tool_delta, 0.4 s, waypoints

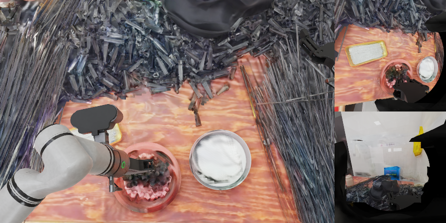R 316 658 352, -25 29 92, 97 2 26, 62. L -53 838 92, 33 94 2, 94 -33 10, 19. Camera 908, 0 96 27, 100 0 0

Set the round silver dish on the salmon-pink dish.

L521593528490495514501
